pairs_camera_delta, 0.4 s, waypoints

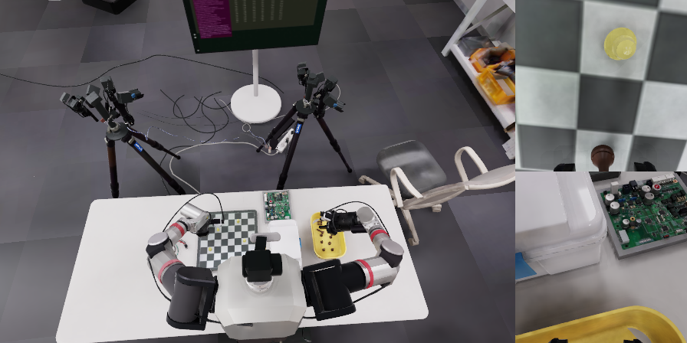R 330 265 1382, -68 19 70, 23 -86 46, 30. L -294 316 1482, 0 48 87, 19 86 -48, 30. Camera 1497, -1 -48 -88

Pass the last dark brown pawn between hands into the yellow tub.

R: position x=+0 y=+6 z=-2 rotation rx=+0.3 ry=-2.4 rz=+1.8 | L: position x=+0 y=+1 z=+1 rotation rx=+0.0 ry=+0.1 rz=-0.4 grip=-30
